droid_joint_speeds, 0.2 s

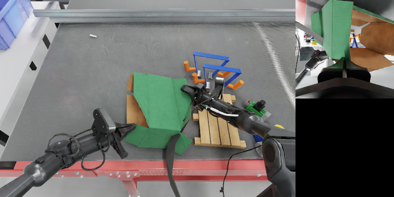R joints -9 101 -48 -64 -57 116, 439 -199 144, 74 65 -17, 1 24 97, 3. L joints -25 83 -40 69 -37 -50, 289 19 169, 43 -85 -31, 89 45 1, 0. Camera 0 -9 746, 57 -5 -82, -10 -99 -1

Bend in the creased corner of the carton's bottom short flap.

[0.00, 0.00, 0.00, 0.00, 0.00, 0.00, 1.00, -0.04, 0.19, -0.02, -0.22, -0.07, 0.27, 1.00]
